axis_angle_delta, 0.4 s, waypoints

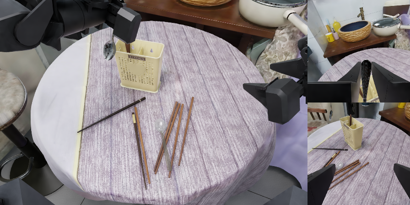R 209 -204 265, 66 56 -50, 64 -77 0, 86. L 390 93 314, 86 -45 -26, -50 -84 -21, 12. Camera -95 2 550, 63 1 -77, 2 -100 1

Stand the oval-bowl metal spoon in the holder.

right position: 0.0 0.0 0.0; rotation: -0.70 0.23 0.67 0.2
left position: 7.5 1.1 -0.3; rotation: -0.88 -0.12 0.46 21.8; gripper: 0.0
